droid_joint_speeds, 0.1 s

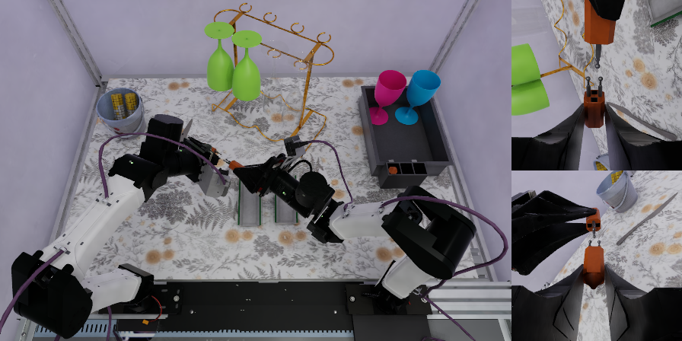R joints 51 91 31 65 2 42, 266 54 196, 65 76 8, 60 -45 -67, 20. L joints -23 68 56 -32 22 96, 314 138 201, 49 -60 -64, -56 34 -75, 20. Camera -173 11 945, 50 1 -86, 1 -100 -1

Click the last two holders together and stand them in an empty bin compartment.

[-0.02, -0.04, 0.01, -0.08, -0.02, 0.03, 1.00, -0.01, -0.01, -0.03, 0.02, -0.01, -0.01, 1.00]
